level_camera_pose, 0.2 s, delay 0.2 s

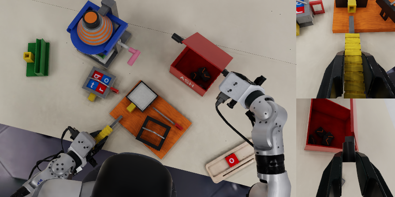R 218 771 243, -31 63 71, 53 -51 68, 17. L -132 888 103, 60 49 63, 72 0 -69, 20. Camera 911, 0 97 23, 100 0 0
R554693311469563571553449568017 L467722276560549563572500431020

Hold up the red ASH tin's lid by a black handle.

R550703306469562572554449567007 L467722276560549563572500431006
